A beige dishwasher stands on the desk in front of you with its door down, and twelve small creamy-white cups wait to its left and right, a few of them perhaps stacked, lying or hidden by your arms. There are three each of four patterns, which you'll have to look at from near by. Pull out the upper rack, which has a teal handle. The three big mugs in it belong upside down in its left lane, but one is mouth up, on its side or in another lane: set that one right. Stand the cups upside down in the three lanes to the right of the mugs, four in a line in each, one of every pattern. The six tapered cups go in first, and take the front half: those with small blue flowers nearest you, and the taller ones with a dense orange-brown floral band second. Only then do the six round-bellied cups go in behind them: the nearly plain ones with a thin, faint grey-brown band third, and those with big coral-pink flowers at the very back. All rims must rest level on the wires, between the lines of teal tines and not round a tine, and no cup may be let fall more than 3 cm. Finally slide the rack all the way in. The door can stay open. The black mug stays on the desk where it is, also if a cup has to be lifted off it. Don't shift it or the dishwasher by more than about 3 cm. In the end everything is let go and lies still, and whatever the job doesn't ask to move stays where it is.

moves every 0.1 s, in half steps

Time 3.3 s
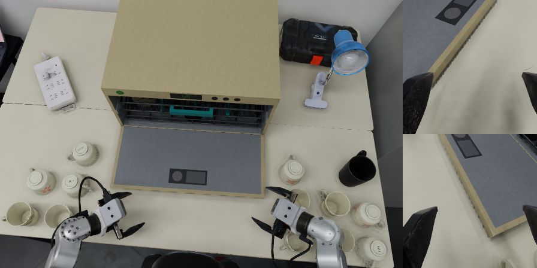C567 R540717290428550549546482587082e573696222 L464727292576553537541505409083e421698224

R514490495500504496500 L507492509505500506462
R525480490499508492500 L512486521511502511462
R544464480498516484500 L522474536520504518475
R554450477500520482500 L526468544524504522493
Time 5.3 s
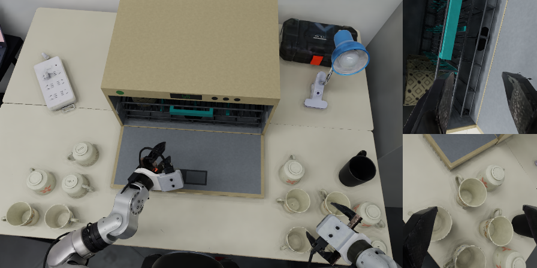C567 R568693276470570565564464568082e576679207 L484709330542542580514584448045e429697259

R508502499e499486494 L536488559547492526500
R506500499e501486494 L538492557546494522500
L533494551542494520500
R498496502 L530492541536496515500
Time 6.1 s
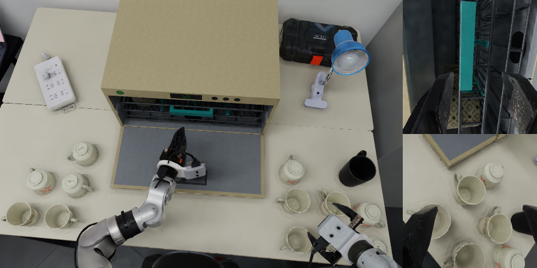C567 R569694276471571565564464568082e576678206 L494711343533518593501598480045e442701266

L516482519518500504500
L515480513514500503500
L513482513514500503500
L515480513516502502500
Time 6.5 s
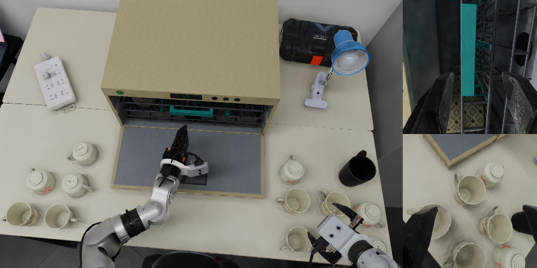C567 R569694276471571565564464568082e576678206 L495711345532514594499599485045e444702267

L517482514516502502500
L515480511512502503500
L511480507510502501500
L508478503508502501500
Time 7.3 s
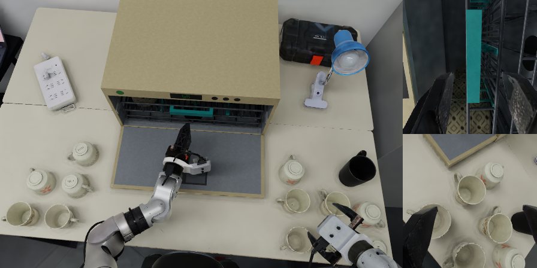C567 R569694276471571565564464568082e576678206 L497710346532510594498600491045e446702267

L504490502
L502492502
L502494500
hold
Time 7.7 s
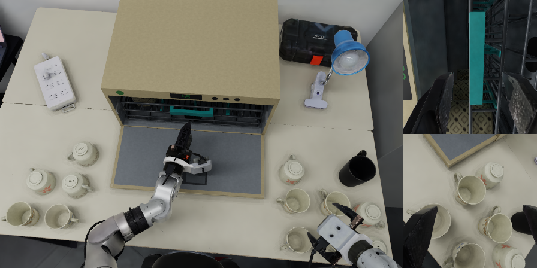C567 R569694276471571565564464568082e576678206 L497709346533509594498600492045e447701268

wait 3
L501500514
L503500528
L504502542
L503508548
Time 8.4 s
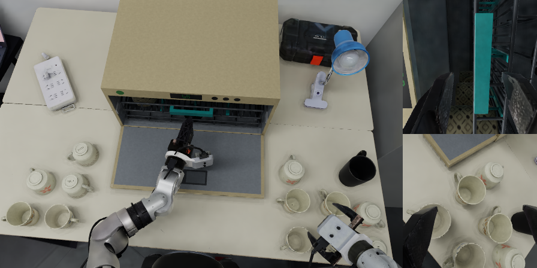C567 R569694276471571565564464568082e576678206 L499708351533507594498600493045e449700270

L500508544
L498510538
L496508526
L498508518
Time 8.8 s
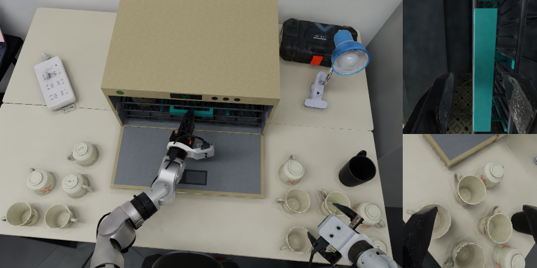C567 R569694276471571565564464568082e576678206 L499708357533508594498600493045e453698272

L497504512
L499504508
L498502504498498500460
L500502502498498500460
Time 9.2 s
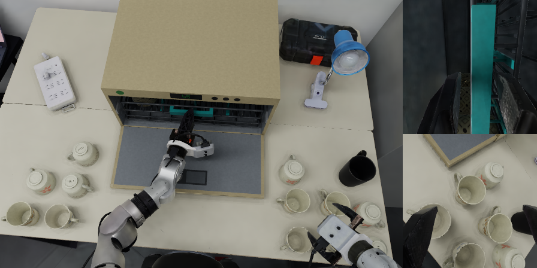C567 R569694276471571565564464568082e576678206 L499709358533509594498600492025e454698273

L500500502500500500470
L500496502502500500483
L500496502502500500483
L498496502502500500483
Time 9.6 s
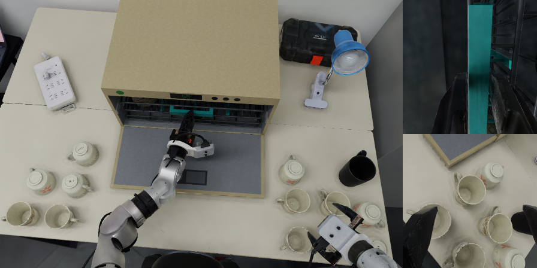C567 R569694276471571565564464568082e576678206 L499709358532509594498600491018e454698272

L499496492
L498496482
L498496458
L496496442
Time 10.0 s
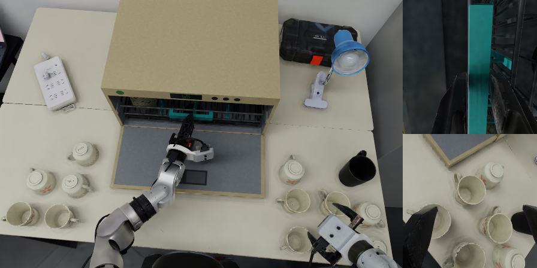C567 R569694276471571565564464568082e576678206 L499709354533509594499600491018e451699271

L497494426
L496496420
L496494432
L498494434
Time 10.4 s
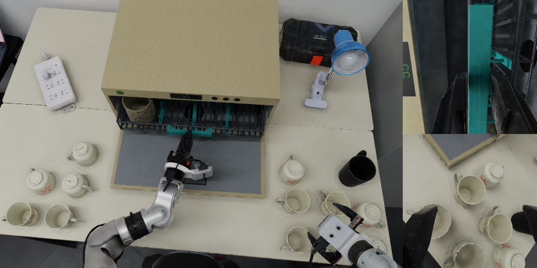C567 R569694276471571565564464568082e576678206 L498709342533509594498600491018e445703265

L498494438
L496494442
L497494452
L498494460
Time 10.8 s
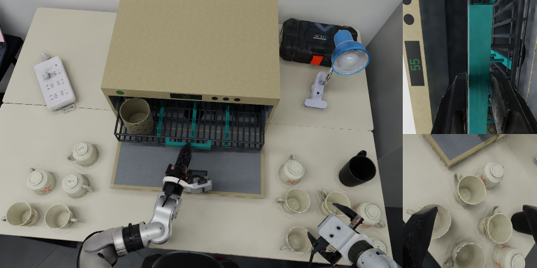C567 R569694276471571565564464568082e576678206 L497709333533509594498600491018e443705262

L499494466
L499494472
L500494482
L500494482
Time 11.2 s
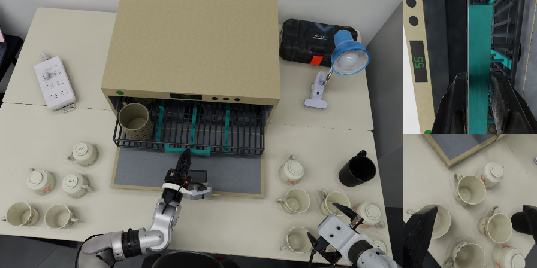C567 R569694276471571565564464568082e576678206 L497709329532509594498600491018e442706261

L500494482
L500494478
L500494484
L500494484
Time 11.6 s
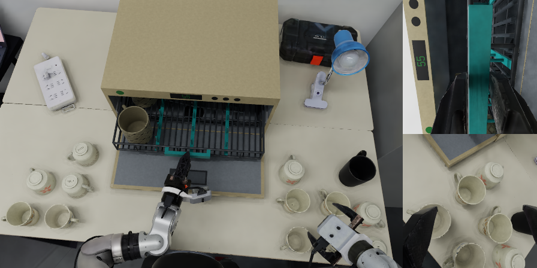C567 R569694276471571565564464568082e576678206 L497709327532510594498600491018e441706260

L501494486
L501494488502500500527
L501494492502500500527
L501498494502500500522
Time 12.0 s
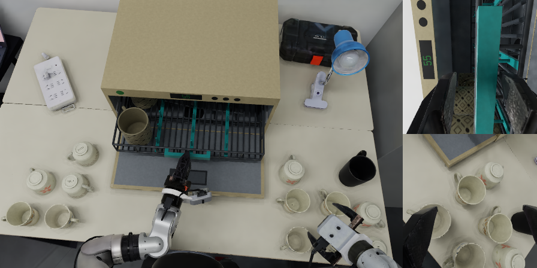C567 R569694276471571565564464568082e576678206 L497708326532507594498600493042e441706260

L499506494498500502505
L499506494
L500508496
L498506498
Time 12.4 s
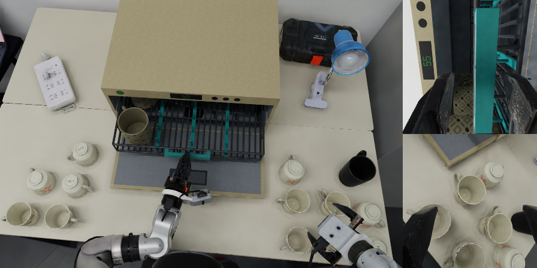C567 R569694276471571565564464568082e576678206 L497708325533508594498600493044e441706260

L498504498
hold
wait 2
L499500490
L500500478
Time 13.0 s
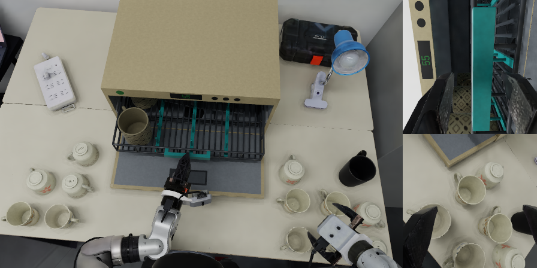C567 R569694276471571565564464568082e576678206 L497709324532508594497600492044e441706259

L498500456
L496498440
L497494444493506493500
L498488456485514487500
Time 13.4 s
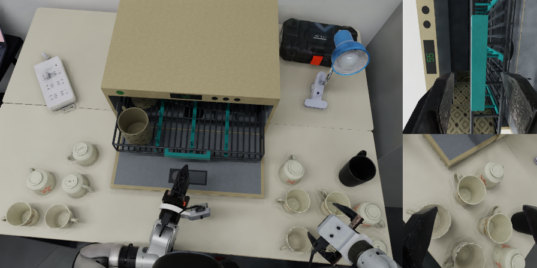C567 R569694276471571565564464568082e576678206 L496708316534510594499599490044e439707257

L497486472474518482508
L502484482468520479508e466488481
L503484488464520477505e470490483
L503482492462520478500
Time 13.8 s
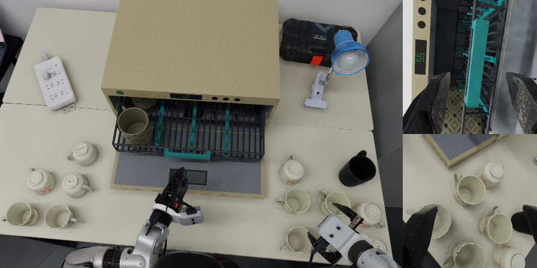C567 R569694276471571565564464568082e576678206 L496706312545523587508595471051e433705254

L502482496462518480500
L502484496460516480500
L500488496458514480500
L498488498458514480500
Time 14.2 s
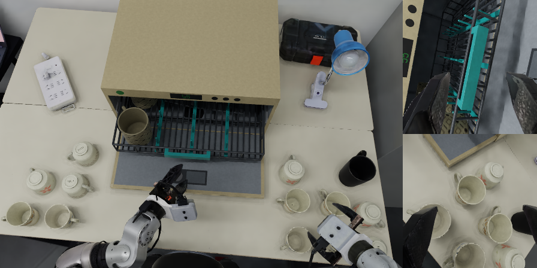C567 R569694276471571565564464568082e576678206 L496704311555536575515584448051e430702254

L498488502460514480500
L496486504460512480500e509502507
L495488507458512482500
L495486509458510482500
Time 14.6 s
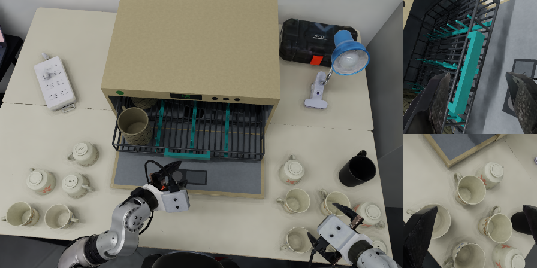C567 R569694276471571565564464568082e576678206 L496702311564546561518568429051e431702256

L493490511456510482500
L495492511454508482500
L493496515454508482500
L493496515454506482500
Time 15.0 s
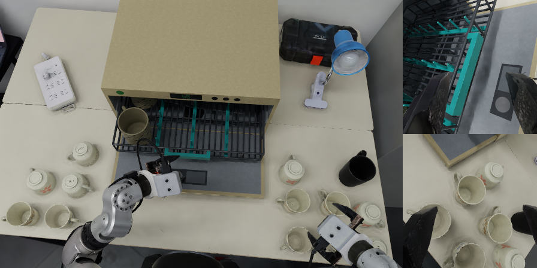C567 R569694276471571565564464568082e576678206 L495700312571553546520547414051e433699261

L492496519452506482500
L494494521452506484500
L493498527451504487500
L491500529452500486500
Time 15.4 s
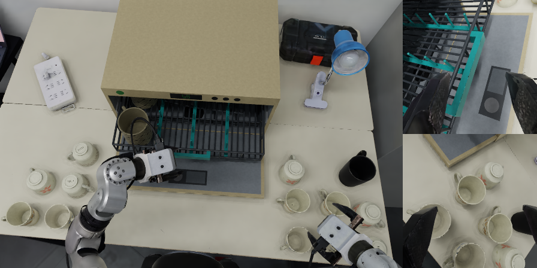C567 R569694276471571565564464568082e576678206 L494699316576558529521522405051e436695267

L494500521467500491500
L496504516475500494500
L499502514480500496500
L500500516482500496500
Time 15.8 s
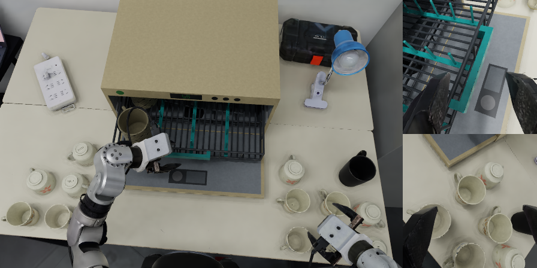C567 R569694276471571565564464568082e576678206 L492700320577560522523507403051e437691271

L501498514484500496500
L503498510487502495500
L503496510490500497500e497476508
L503496512492500497500e497474508
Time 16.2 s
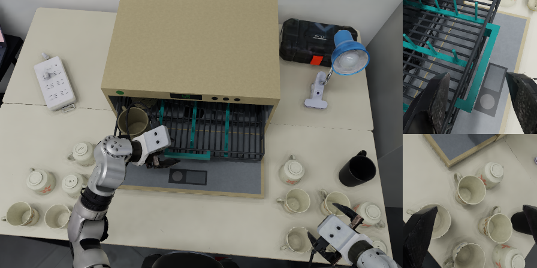C567 R569694276471571565564464568082e576678206 L491701322577561519524500403051e438688273

L503496512492500497500
L507496505494500497500
L504492502
L506490499
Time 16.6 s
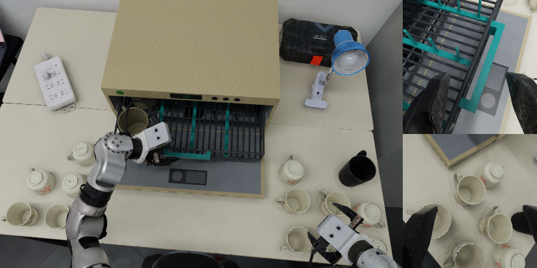C567 R569694276471571565564464568082e576678206 L491702323576562518525497403052e438686273

L506490499
L506488499
L504492500
L502494500
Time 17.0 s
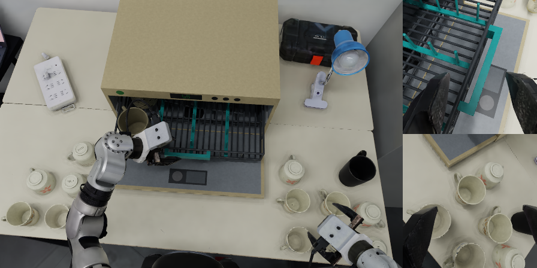C567 R569694276471571565564464568082e576678206 L492701323577561517524496403052e438686274

hold
hold
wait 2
L504512504
L511524505502500498500
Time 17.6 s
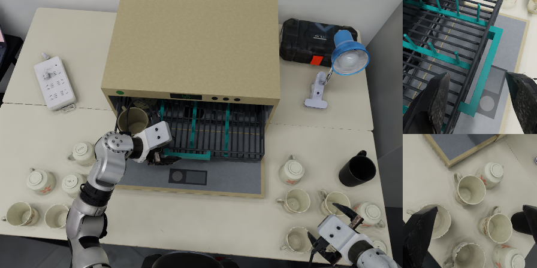C567 R569694276471571565564464568082e576678206 L493701323577561517525496403052e439686274

L516538504
L518544504
L517538506
L513534507
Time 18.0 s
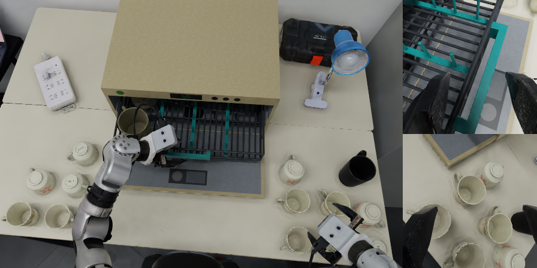C567 R569694276471571565564464568082e576678206 L496707324579559517524496403052e440690273

L508528503
L506524501
L506518499
L504514498
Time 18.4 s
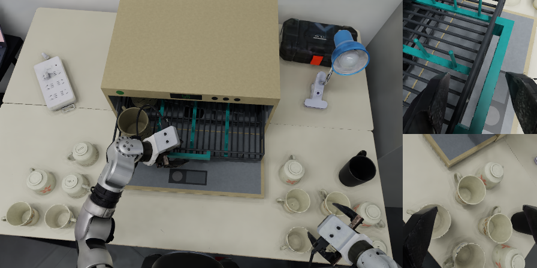C567 R569694276471571565564464568082e576678206 L497710325579559518525496403052e441691273

L502510498500502502495
L502508498500502502495
L502508498498502502490
L502506498498502502490
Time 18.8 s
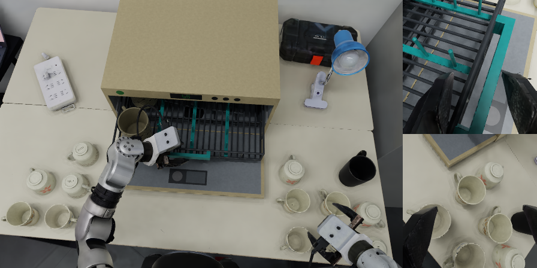C567 R569694276471571565564464568082e576678206 L497710325578560518525497403043e441691273

L502504498500502502490
L502502496500502500490
L502502496500502500495
L502502496498502500495
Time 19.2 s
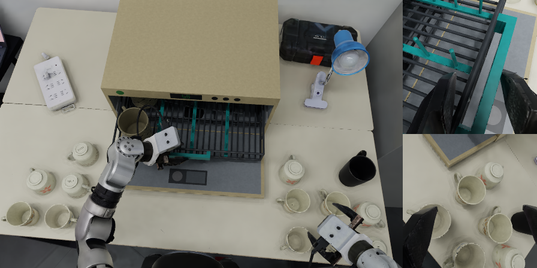C567 R569694276471571565564464568082e576678206 L497711325578560518524497403040e441691273

L501502488498502500495
L500502478498502500505
L498502456498504500500
L496502440498506498500
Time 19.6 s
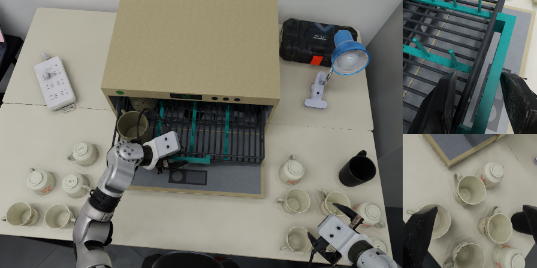C567 R569694276471571565564464568082e576678206 L496711321578561517523499403039e439693271

L497502424498508498500
L496502414496510498500
L497502426496508498500
L497502424494508499505
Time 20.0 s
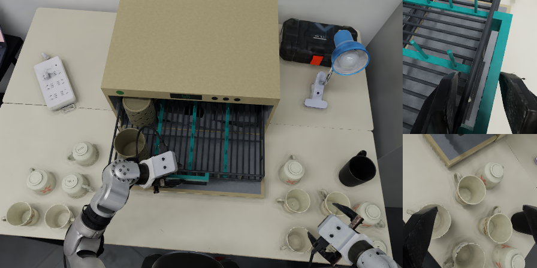C567 R569694276471571565564464568082e576678206 L495711309578561514518500402037e434696264

L496502420496510498500
L496502416496510498500
L498502414496512498500
L497502410494512499505
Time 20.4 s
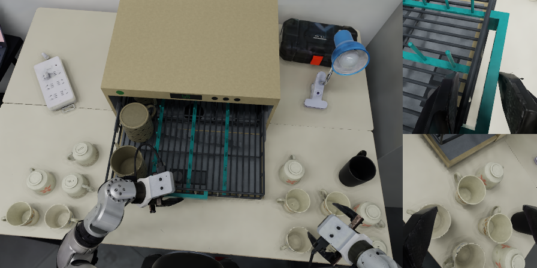C567 R569694276471571565564464568082e576678206 L495711296579560511514500401035e431699258

L498502414494512499500
L497502410494514499500
L497502410496514498505
L496502414496514498500
